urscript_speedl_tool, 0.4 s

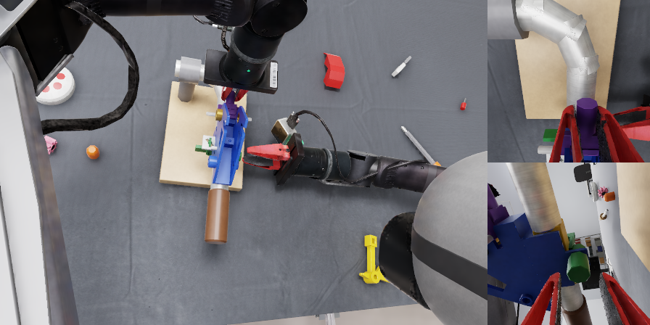R 164 610 231, -100 -7 -1, -6 97 -23, 26. L 107 529 307, 2 100 3, 100 -1 -4, 13. Camera 700, 22 92 33, 97 -24 0

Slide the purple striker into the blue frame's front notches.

speedl(in_tool([0.000, 0.000, 0.000, 0.00, 0.00, 0.00]), a=5) # right
rq_move(182) # right
speedl(in_tool([-0.009, -0.001, 0.000, 0.00, 0.00, 0.00]), a=5) # left
rq_move(255) # left
